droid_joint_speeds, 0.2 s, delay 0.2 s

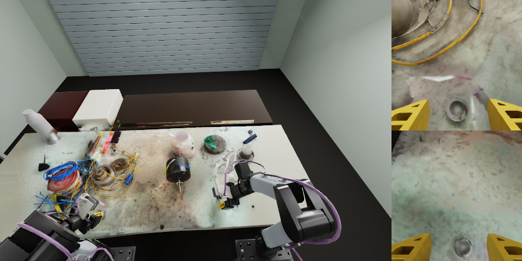R joints 10 87 32 -28 -45 -86, 199 -156 35, -3 71 -70, 99 12 8, 44. L joints 62 78 25 -35 45 97, 181 400 35, 63 -31 -71, -54 -83 -12, 47. Camera -88 -46 847, 67 -2 -75, -5 -100 -1

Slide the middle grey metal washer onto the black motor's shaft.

[0.00, 0.00, 0.00, 0.00, 0.00, -0.01, 0.52, 0.00, 0.20, 0.05, 0.01, 0.01, 0.00, 0.50]
